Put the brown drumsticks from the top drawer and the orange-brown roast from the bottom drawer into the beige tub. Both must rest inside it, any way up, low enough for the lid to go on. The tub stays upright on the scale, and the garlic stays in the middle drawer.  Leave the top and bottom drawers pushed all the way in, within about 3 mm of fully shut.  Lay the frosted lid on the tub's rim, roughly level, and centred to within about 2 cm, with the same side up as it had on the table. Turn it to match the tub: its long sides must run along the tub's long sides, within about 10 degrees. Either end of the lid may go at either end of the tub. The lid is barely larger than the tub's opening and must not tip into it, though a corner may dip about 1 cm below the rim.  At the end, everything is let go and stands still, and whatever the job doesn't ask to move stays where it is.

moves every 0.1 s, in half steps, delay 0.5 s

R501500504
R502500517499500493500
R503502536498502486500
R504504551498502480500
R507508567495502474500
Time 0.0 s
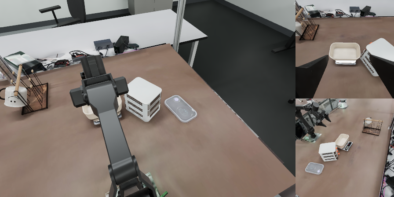C548 R457611359470565570592502538086

R511514580494500470500
R513524588491500467500
R514536595490500463500
R517546598489500461500
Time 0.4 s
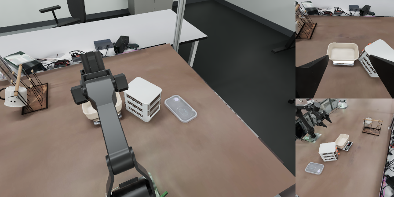C548 R457612367477569568592493538086

R520554596486498461500
R523562590486496461500
R525566583486496464500
R525572575484496465500
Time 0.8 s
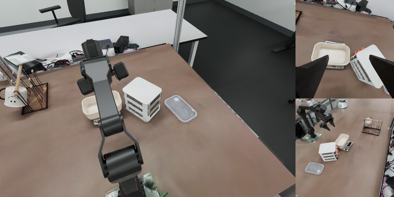C548 R459618383492576564589477539086

R524570565484494468500
R523564552486494473500
R521554541488496478500
R517540528492496483500
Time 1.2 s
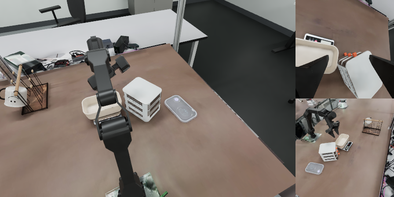C548 R464633403513582555577457546086

R509522516496498490500
R503510506
hold
hold
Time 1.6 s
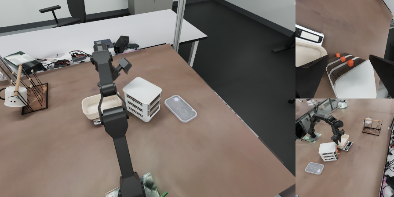C548 R468645412525584548568450553086

hold
hold
hold
R506502500499502499482
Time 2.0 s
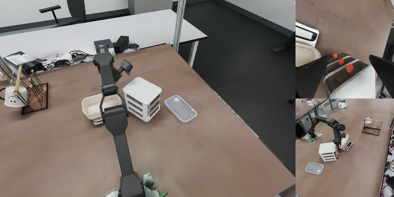C548 R470648413528584546565448555086

R508506500499502499482
R511510498497502497493
R509510498497502497509
R507506499497502497478
R507506499499502499483
R508508500497502500493
R510510499496504498509
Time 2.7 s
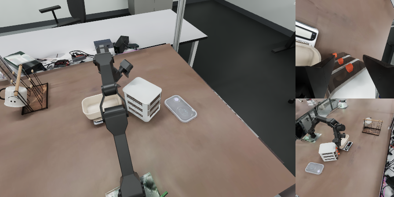C548 R471649413530584545565447555069

R507504499
R504504499
R504504499499500499493
R507506499497502497493
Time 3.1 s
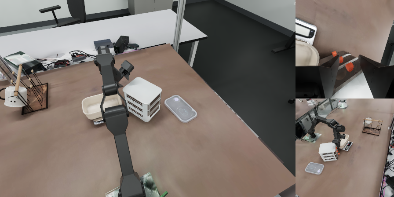C548 R472651413531584544565447555052

R507508499
R507504499497502500496
R507506496496502498493
R504504496
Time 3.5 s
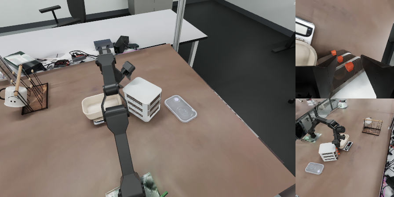C548 R474651413533585542566448554042

R504504496497500500500
R506504495496500501500
R504504496
R504502499
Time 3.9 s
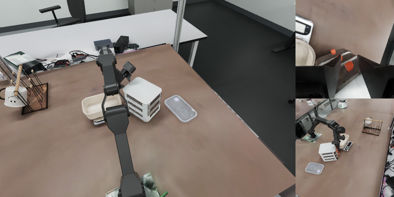C548 R475652412534585541566448555035

hold
hold
hold
hold
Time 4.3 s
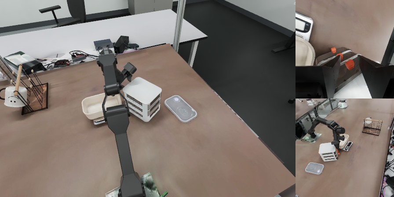C548 R476653411534586539566449555036

R501500499499500499495
R504500496499500499495
R504502496500500500495
R503502497500500500495
R500502500499500499495
R500500500499500499495
R500500500500500500495
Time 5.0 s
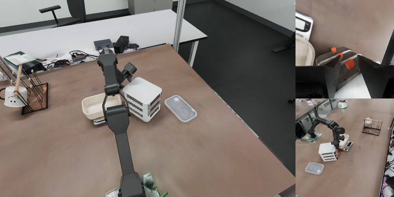C548 R476653411534586539566449555029

R501500499500500500495
R501502499500500500495
R499500499500500500495
R500500500500500500495
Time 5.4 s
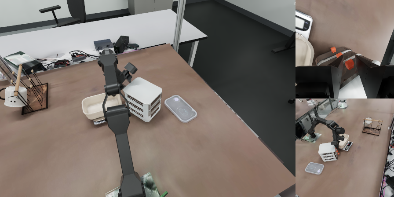C548 R476653411534586538566449556018

R500500500500500500507
hold
hold
hold
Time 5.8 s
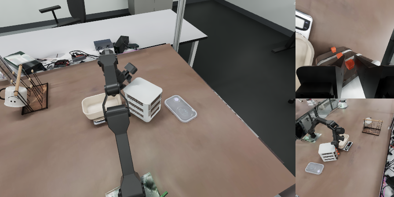C548 R476653411534586539566449555017

hold
hold
hold
R490500509503498503500
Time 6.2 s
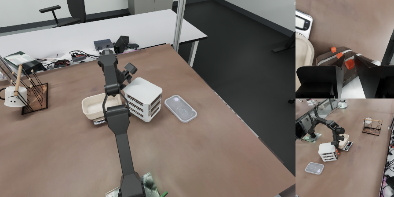C548 R476653411534586538566449556017

R480498516504494504500
R475496520508494506500
R475498520508494506500
R474498519508494506500
R474498519508492506500
R474498519508492509500
R475500520508494509500
R481498515507496505500
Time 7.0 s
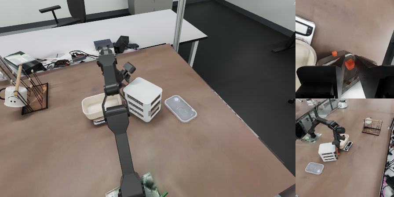C548 R472653414530585543566449556017

R490500507501498501514
R499502501500500500508
hold
R499498501500500500495
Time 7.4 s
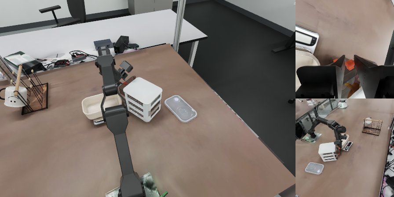C548 R468653418523584549566449556017

hold
hold
hold
hold
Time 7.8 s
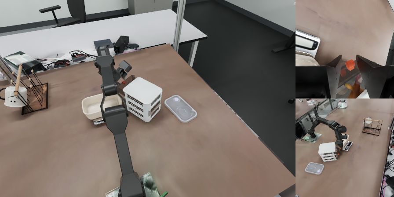C548 R467653419523584550566449556023

hold
R496492501503498500506
R494484503506498503506
R499476499505500506500
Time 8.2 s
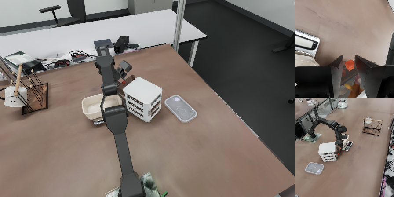C548 R467653419523584550566449556024

R504472496504500510500
R506472495502500511500
R504474496501502510500
R505480493501502507500
R505482493501502507500
R507490490
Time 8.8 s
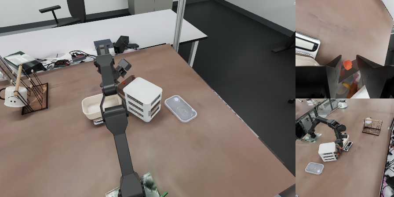C548 R466648419518583553567450555030

R513494491498502504500
R519498485497502503500
R521500481497502506500
R522500480497502506500
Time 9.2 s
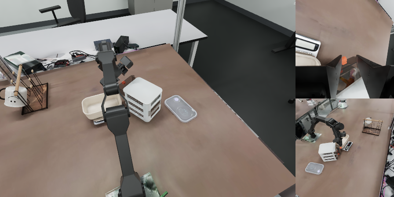C548 R467644417514583553571454553030

R521502481496502504500
R516500488
R509502492497502503500
R507504493
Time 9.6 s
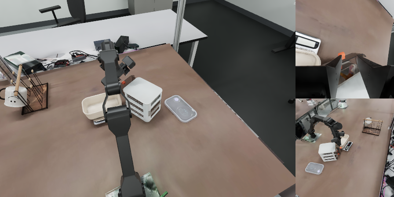C548 R470643415513584552572456553030

R506506495497500503500
R506510497
R503512500497500503500
R501516499496500504500
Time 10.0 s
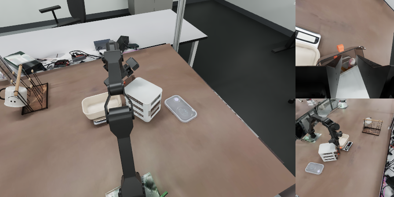C548 R474643412512586550574459553030

R500512500
R499508501
R497504503
R497504503499498501500
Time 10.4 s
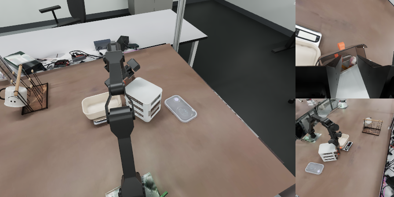C548 R474645411511587549575461554030

R487500509501496504500
R480500516503496506500
R477500519503496506500
R475500520503494506500
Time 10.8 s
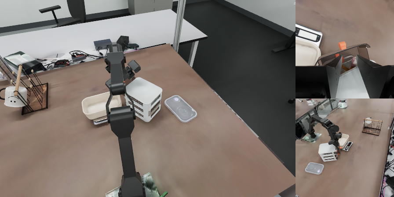C548 R474647412509588547575463554030

R477500519501494504500
R477498519503494506500
R480498516503496506500
R480500516504496504500
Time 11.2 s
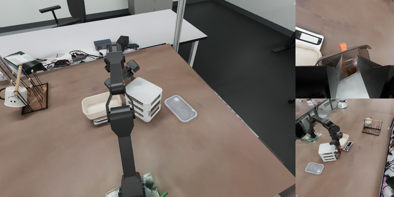C548 R471647414505587548575465556030

R477498519507496507500
R474500519507494507500
R478500517507496507500
R482498516507496507500
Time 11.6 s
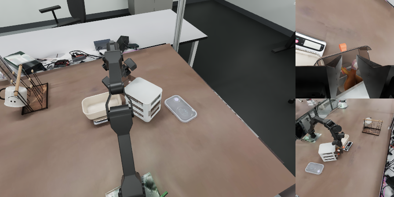C548 R466647418500587550574467558030

R481500515505496506500
R485500511504496504500
R501494504503498506514
R517484501501500504514
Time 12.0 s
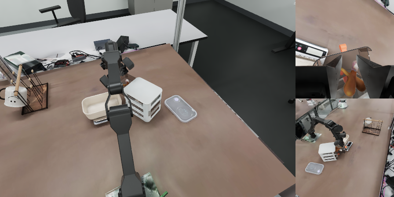C548 R462647422494584554574467559030

R521480497500500506506
R516484496500498506506
R513488496500498506510
R506488495500494506516
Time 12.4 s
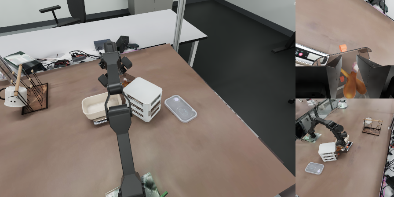C548 R460647423490582556574469559042

R503490494498494507510
R499490493497492508520
R496490490498492510512
R497492494500494506507
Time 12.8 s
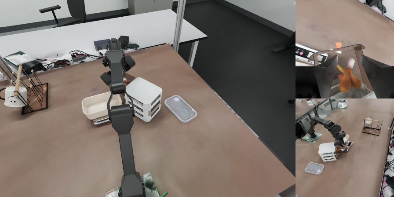C548 R463644423486582556575472560054

hold
hold
hold
hold
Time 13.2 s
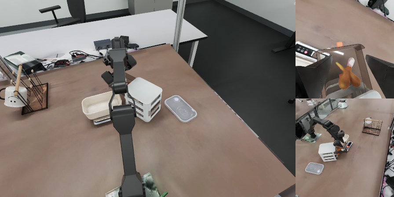C548 R463641421478581554573477564078

R509510498496500501495
R514518495491500505495
R519518494490500507495
R516516494491500505495
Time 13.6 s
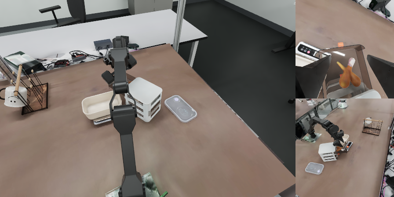C548 R463641421478581554573477564076

R510516496493500504495
R509516498494502505496
R506516497496500504495
R506514497494500503496
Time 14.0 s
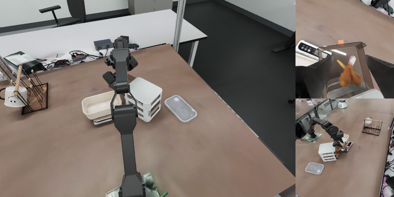C548 R466644420476583550574482565072

R504514499
R501510499496500501500
R501510499
R501506499
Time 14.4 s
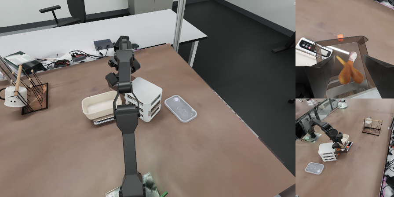C548 R468647420473584547575488565057

R503508500499500501500
R501510499497500503500
R500508500
R501510499497500500500
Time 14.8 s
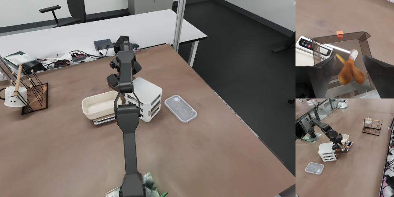C548 R468649419473585544575490566055

R501510499
R503508500497500500500
R501510499
R500508500497500503500
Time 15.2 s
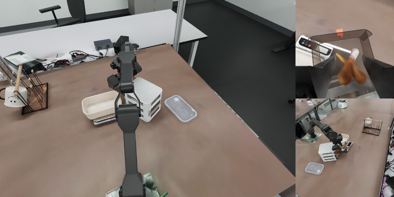C548 R468651419472586543575491566055

R501510499
R500506500497500500500
R501506499
hold
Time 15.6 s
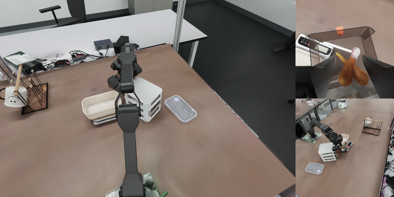C548 R469652419472586542575492566055

hold
hold
hold
hold
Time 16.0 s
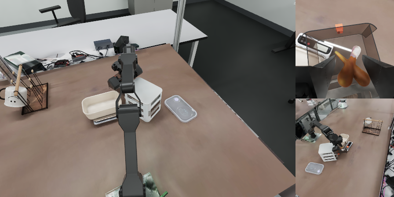C548 R469654419472587540575494566055

hold
R501500501500500500495
R501500501500500500495
R501500501500500500490
R501500501500500500490
R500500500499500501495
R500502500499500501490
R501500501500500500490
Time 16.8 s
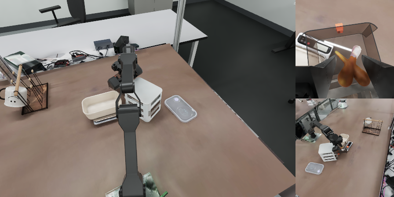C548 R469654419472587540575494566047

R499500501500500500490
R500504500497500500490
R500504500499500501495
R501502501500500500490
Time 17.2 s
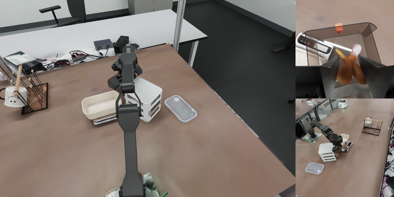C548 R469654419471587541575494566032

R500502500499500499495
R501502499499500499495
R499490501503500500495
R493480504506498500505
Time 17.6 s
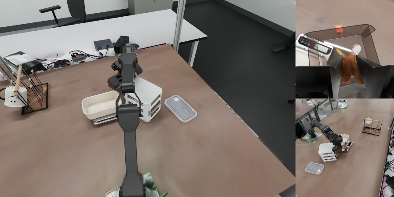C548 R469653419471586541575494566025

R494478505507498502500
R493472504508498500500
R496472501507500502500
R496472501506500500500
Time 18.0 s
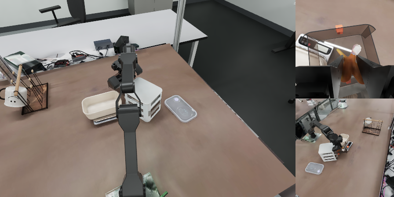C548 R469653419471586541575494566024

R497468500507500502500
R496464498508498500500
R496462498508498500500
R493462498508498500500
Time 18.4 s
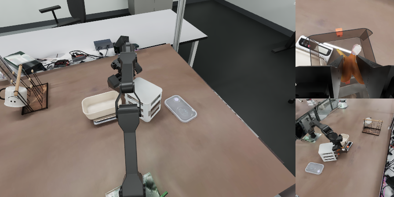C548 R468650420471585544575491566024

R496468498507500502500
R497480500
R499488501
R500492500
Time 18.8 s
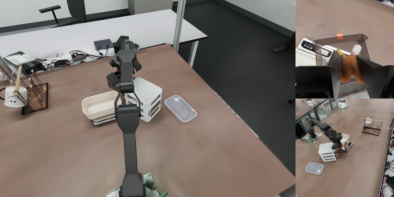C548 R468645420470583547574489566024

R499494499
R500494500
R499492501
R500496500
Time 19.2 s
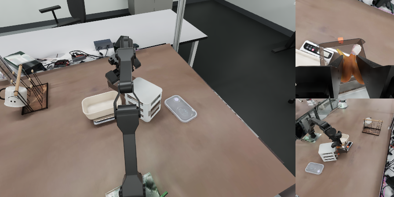C548 R467642419470582549574488566024

hold
hold
hold
hold
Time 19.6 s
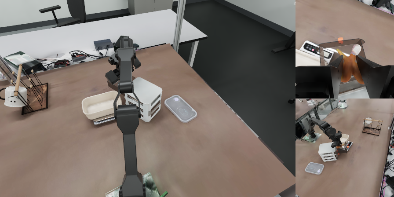C548 R467641419470581550574488566024

R493498495500494497500
R477500483500484492500
R453502467499468487500
R431506449497454481500
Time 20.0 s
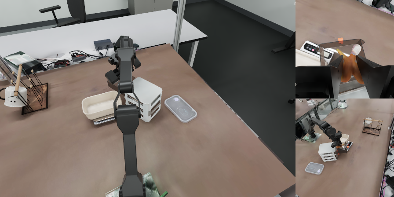C548 R467641419470581549574488566024

R419504433497442479500
R417500422498434477500
R417500416499430479500
R423498413501432480500
R435500418501438483500
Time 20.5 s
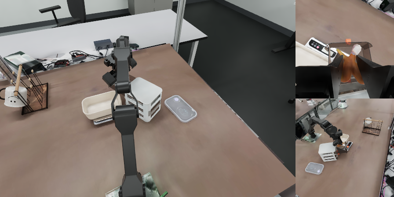C548 R457641412466585540555483582024

R445500426501444486500
R460500442500456492500
R477500464500474494500
R492500486500490497500
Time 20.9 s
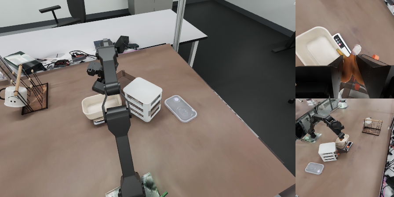C548 R442640398462589525514479597024

hold
hold
hold
hold
